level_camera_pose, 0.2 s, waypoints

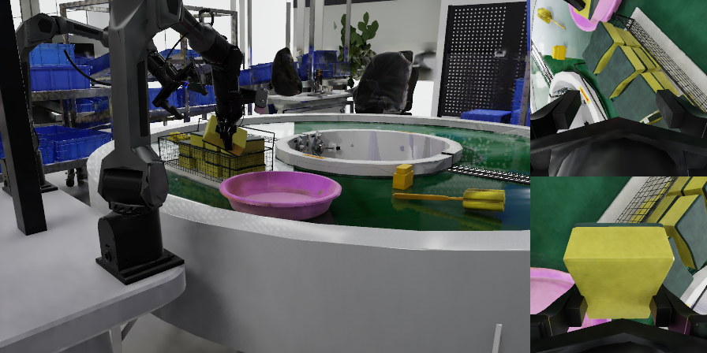R -83 182 1098, 1 86 52, 8 -51 85, 55. L -206 123 1281, 66 71 -24, -72 69 7, 84. Camera 327, 0 25 97, 100 0 0
R479546525501586552508449585055 L448531570566571476428569507084

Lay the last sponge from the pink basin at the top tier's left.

R461534538470568567533441574036 L440524559576554463435565461085
